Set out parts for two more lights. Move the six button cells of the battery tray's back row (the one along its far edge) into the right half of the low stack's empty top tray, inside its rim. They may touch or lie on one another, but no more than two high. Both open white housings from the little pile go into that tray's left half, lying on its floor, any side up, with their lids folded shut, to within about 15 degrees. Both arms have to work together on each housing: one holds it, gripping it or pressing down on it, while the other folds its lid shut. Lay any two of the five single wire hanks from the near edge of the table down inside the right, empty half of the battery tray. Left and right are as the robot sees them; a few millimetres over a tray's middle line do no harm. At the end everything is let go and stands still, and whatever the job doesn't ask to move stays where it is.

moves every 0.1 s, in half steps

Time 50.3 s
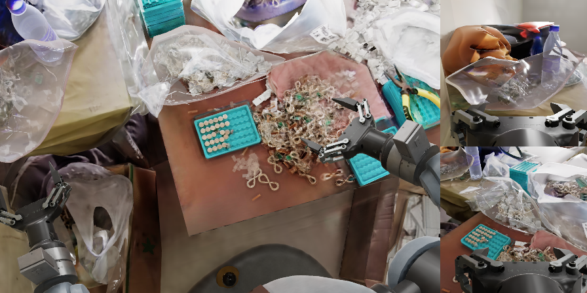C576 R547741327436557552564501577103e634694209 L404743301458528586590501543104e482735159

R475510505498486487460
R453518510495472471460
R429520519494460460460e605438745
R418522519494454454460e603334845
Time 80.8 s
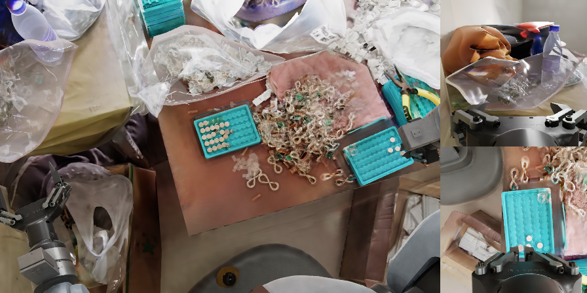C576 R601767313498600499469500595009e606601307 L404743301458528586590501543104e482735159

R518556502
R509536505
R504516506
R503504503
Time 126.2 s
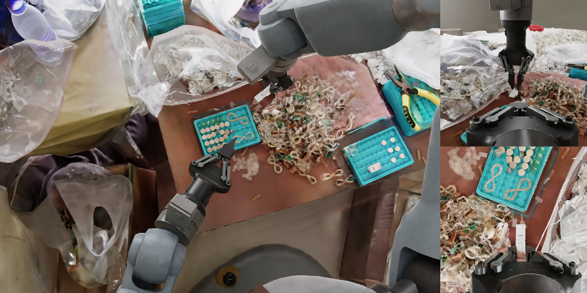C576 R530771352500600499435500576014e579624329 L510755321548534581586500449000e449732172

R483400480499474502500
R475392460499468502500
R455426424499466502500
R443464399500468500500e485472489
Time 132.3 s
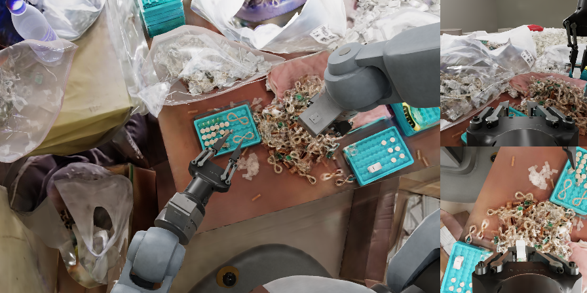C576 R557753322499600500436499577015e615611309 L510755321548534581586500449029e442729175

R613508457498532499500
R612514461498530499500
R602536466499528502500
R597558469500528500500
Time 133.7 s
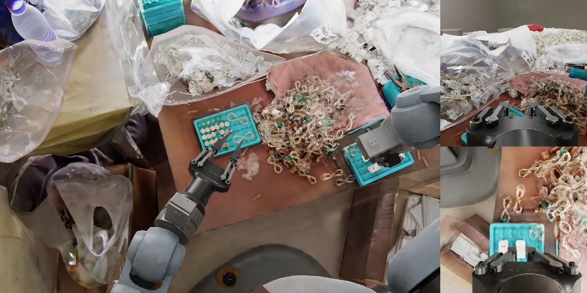C576 R584773313499600500459500591015e630620301 L510755321548534581586500449029e442729175

R500498500500498500514
R500498500500498500510
R501478498500500500507
R499456497
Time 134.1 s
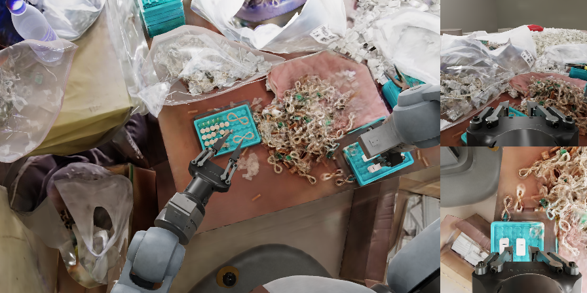C576 R585770313499600500459500591024e628616299 L510755321548534581586500449029e442729175

R504426508
R510406514
R513418517
R512440514
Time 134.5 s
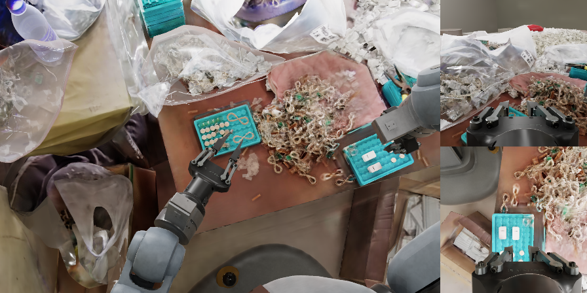C576 R587754316499600500459500591024e622599293 L510755321548534581586500449029e442729175

R505470504
R501490503
R499500496
R499500496
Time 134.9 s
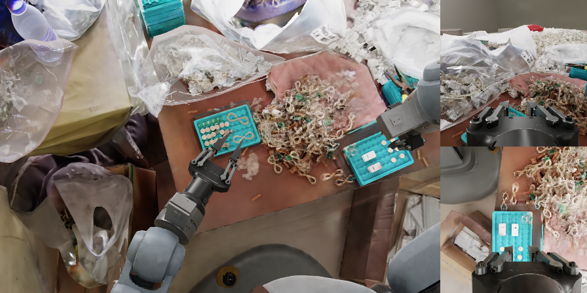C576 R588752317499600500459499591024e620596290 L510755321548534581586500449029e442729175

R497500497
hold
hold
hold
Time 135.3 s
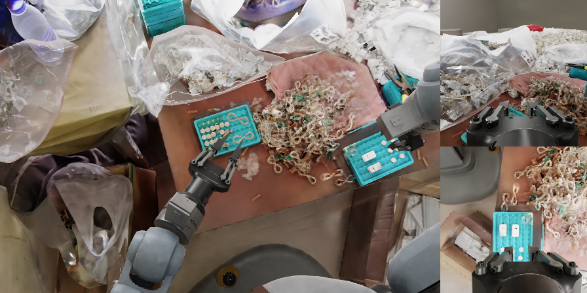C576 R587751316499600500459500591024e620596290 L510755321548534581586500449029e442729175

hold
hold
hold
hold
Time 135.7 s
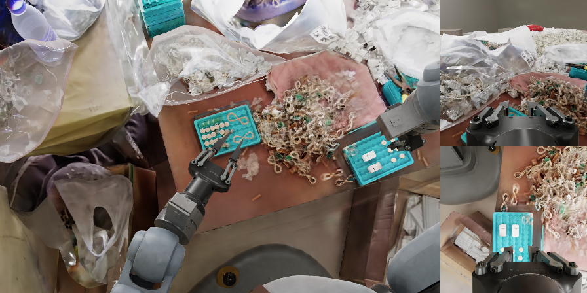C576 R587751316499600500459500591024e620596290 L510755321548534581586500449029e442729175

hold
hold
hold
hold
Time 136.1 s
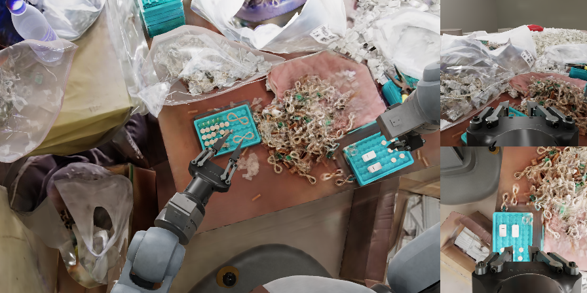C576 R587751316499600500459500591024e620596290 L510755321548534581586500449029e442729175

done
